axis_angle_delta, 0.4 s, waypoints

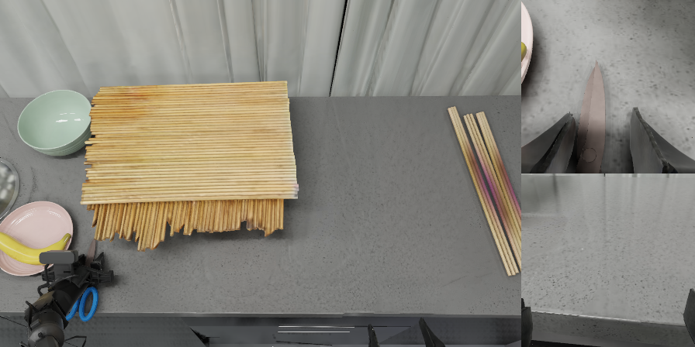R 172 -262 55, 96 11 -27, 11 -99 -1, 100. L 337 413 14, 76 -2 -66, -4 -100 -2, 40. Camera 1 -8 1011, 49 2 -87, 0 -100 -3

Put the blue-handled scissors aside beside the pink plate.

left position: 0.1 -0.6 0.1; rotation: -0.95 -0.30 -0.09 2.0; gripper: 4.0
